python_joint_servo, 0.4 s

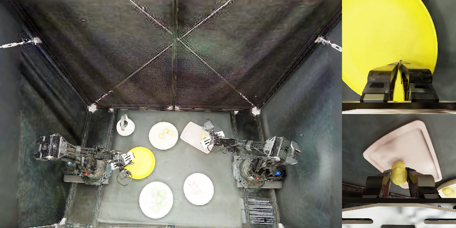R joints -28 -7 53 -38 24 65, 192 -220 65, 41 21 -89, -48 87 -2, 26. L joints 10 -18 74 4 13 69, 39 264 16, 7 -34 -94, -42 84 -33, 0. Camera -233 1 1252, 45 1 -89, 3 -100 0
right.servo_j([-0.496, -0.128, 0.930, -0.664, 0.425, 1.137])
right.gripper.move(0.026)
left.servo_j([0.167, -0.308, 1.292, 0.068, 0.232, 1.211])
left.gripper.move(0.000)

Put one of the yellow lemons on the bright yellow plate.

right.servo_j([-0.421, -0.098, 0.883, -0.677, 0.455, 1.178])
right.gripper.move(0.000)
left.servo_j([0.165, -0.293, 1.306, 0.051, 0.239, 1.233])
